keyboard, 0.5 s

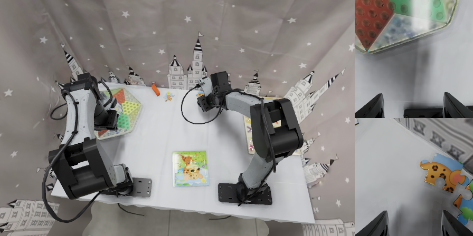R 121 778 506, -31 82 48, 85 0 53, 50. L -266 696 325, 0 100 -2, 100 0 -6, 55. Camera 827, 0 88 47, 100 0 0

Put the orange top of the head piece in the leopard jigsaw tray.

R> d4 f20 w11 i3 e16 j1 L> x1
